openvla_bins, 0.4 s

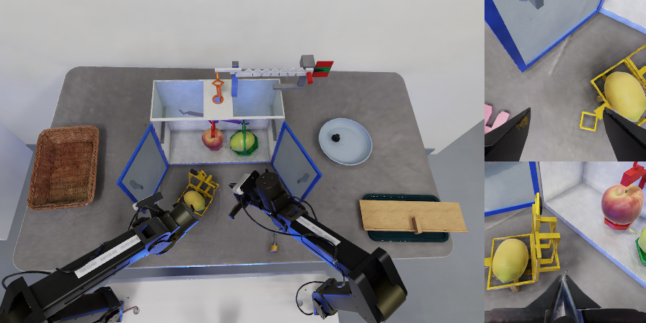R -29 76 927, -67 -23 71, 63 -69 37, 0. L -222 156 884, -23 -12 97, 88 -46 15, 64. Camera 1002, 5 -42 -91

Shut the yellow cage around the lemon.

71 115 144 130 121 118 0 65 131 104 159 162 203 193
